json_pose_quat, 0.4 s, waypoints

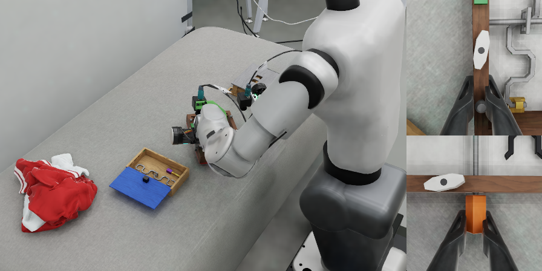R 214 -58 9, 49 36 -80, 70 -71 10, 12. L 277 61 22, 37 -29 -88, -72 -69 -8, 9. Camera -232 934 895, 38 -67 -64, -87 -50 1
{"right": {"position": [0.214, -0.058, 0.009], "rotation": [0.074, -0.870, -0.374, -0.311], "gripper": 0.012}, "left": {"position": [0.277, 0.061, 0.022], "rotation": [0.061, 0.888, -0.389, 0.238], "gripper": 0.009}}

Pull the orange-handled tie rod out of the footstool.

{"right": {"position": [0.208, -0.063, 0.008], "rotation": [0.074, -0.870, -0.374, -0.312], "gripper": 0.000}, "left": {"rotation": [0.062, 0.888, -0.389, 0.238], "gripper": 0.000}}
